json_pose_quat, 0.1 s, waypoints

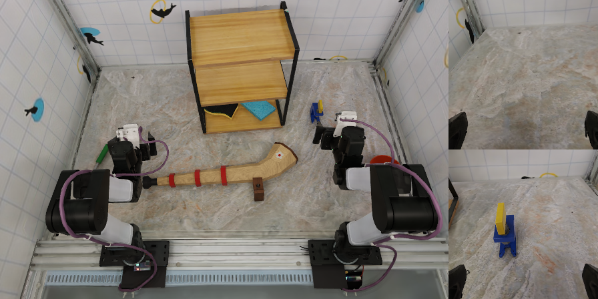R 381 -317 103, 93 -6 -36, -7 -100 -1, 96. L 359 337 95, 93 18 -33, 15 -98 -11, 96. Camera -179 5 951, 49 3 -87, 0 -100 -4
{"right": {"position": [0.381, -0.317, 0.103], "rotation": [0.016, 0.825, -0.033, 0.564], "gripper": 0.096}, "left": {"position": [0.359, 0.337, 0.095], "rotation": [0.088, -0.814, -0.029, -0.574], "gripper": 0.096}}

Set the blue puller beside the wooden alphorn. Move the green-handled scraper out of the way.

{"right": {"position": [0.397, -0.307, 0.098], "rotation": [0.008, 0.871, -0.018, 0.491]}, "left": {"position": [0.366, 0.348, 0.081], "rotation": [0.085, -0.863, 0.013, -0.498]}}
